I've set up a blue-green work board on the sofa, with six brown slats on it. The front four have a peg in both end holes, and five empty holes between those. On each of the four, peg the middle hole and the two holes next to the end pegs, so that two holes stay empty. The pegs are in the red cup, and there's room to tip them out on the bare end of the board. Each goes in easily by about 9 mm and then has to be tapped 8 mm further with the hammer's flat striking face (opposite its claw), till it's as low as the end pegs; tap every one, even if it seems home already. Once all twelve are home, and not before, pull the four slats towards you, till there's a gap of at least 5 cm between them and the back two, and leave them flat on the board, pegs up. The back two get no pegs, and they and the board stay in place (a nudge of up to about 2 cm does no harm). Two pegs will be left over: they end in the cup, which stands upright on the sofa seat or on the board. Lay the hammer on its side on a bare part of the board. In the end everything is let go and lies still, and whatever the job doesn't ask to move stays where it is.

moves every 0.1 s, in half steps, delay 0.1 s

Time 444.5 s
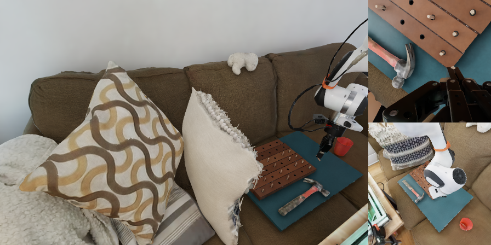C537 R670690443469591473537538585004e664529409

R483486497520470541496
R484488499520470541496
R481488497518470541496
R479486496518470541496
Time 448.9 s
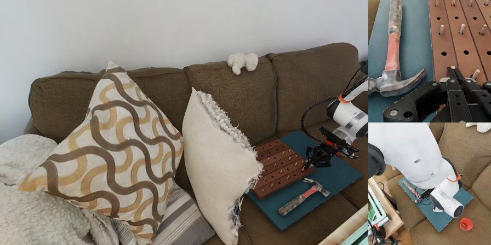C537 R654699435426557464457500590004e693551411

R504498497
R504498497
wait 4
R500498498
R500500498
hold
hold
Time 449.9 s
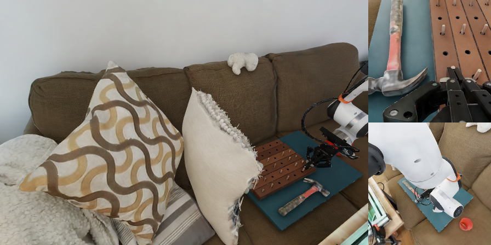C537 R654699435426557464457500590004e693551411

hold
R500504502
R500504500
R498504500
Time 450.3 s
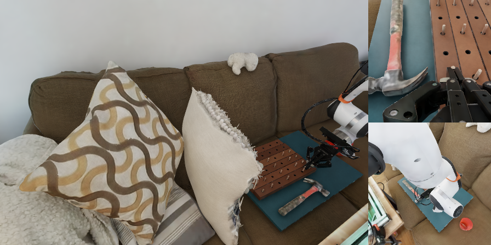C537 R654699435426558464457500590004e693551411

R498504500
R498504502
R498506502
R498506502
R498506502
R498506502
R498508502
R498508502
R498508502
R498510502
R498510502
R498508502
R499508504
R501506506
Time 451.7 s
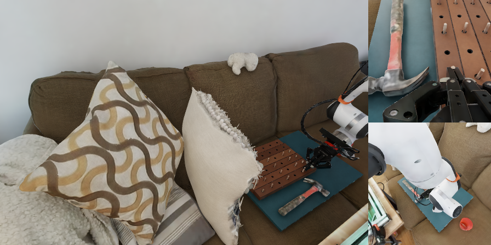C537 R654700434426558464457500590004e692552411

R501504506
R501502504
hold
R500502500
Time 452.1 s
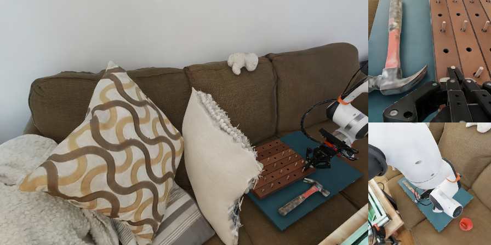C537 R654701435426558465457500590004e692553411

R500504500
R500506500
R500508500
R502508500
R502506500
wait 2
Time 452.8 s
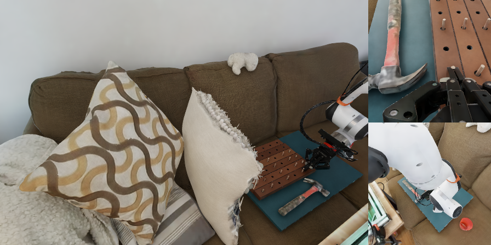C537 R654702435426558465457500590004e692554411

hold
R502496500
R502496500
R502496500
R502496500
R502496500
R502496500
R502496500
R502496500
R502496500
R502496500500500500514
R502496500500500500509
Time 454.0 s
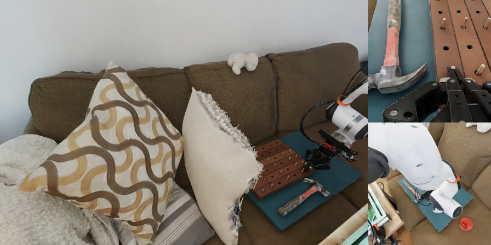C537 R654702435426558465457500590010e692554411

R502496500500500500508
R498496498
R504472499500498500500
R511450502502498498500
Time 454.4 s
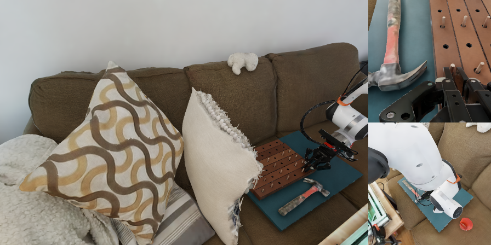C537 R655702435426558465457500590013e692553411

R515440491504496487525
R518436474505494475525
R516444456509490460521
R512452443511488449511
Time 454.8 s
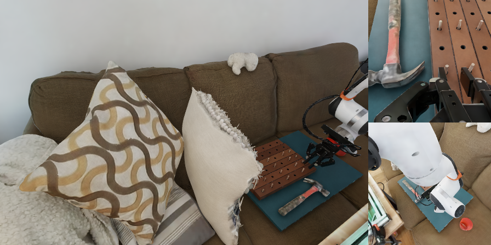C537 R658695436433567467456500590037e689542410

R508456433514486443500
R506458432513486441500
R510460433513488441500
R512464435513492441500
